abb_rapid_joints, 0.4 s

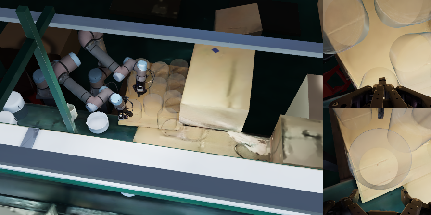R joints 140 -43 52 -95 -75 81, 349 498 142, -23 12 -97, 51 86 -1, 87. L joints 145 -97 124 -119 -105 86, 181 599 159, 22 -13 -97, 51 86 0, 0. Camera 1832 776 2299, -58 0 -81, 1 100 0
T_ROB_R: MoveAbsJ [140.0,-43.4,51.7,-95.3,-74.8,80.7], vmax, fine, tool0;
T_ROB_R: g_MoveTo 87.2;
T_ROB_L: MoveAbsJ [144.8,-96.7,123.7,-118.5,-104.5,85.6], vmax, fine, tool0;
T_ROB_L: g_MoveTo 0.0;

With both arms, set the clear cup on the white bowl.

T_ROB_R: MoveAbsJ [140.2,-42.7,55.8,-100.4,-74.8,81.3], vmax, fine, tool0;
T_ROB_L: MoveAbsJ [143.9,-93.5,127.7,-125.8,-104.5,85.2], vmax, fine, tool0;
